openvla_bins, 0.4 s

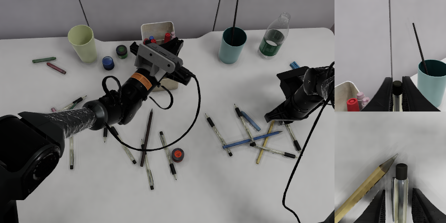R 334 21 888, -1 39 92, 95 -27 12, 21. L 23 -164 765, 57 -71 41, 82 53 -22, 8. Camera 838, 0 -39 -92

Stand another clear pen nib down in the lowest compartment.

128 129 129 126 127 127 0 128 135 147 128 129 125 0
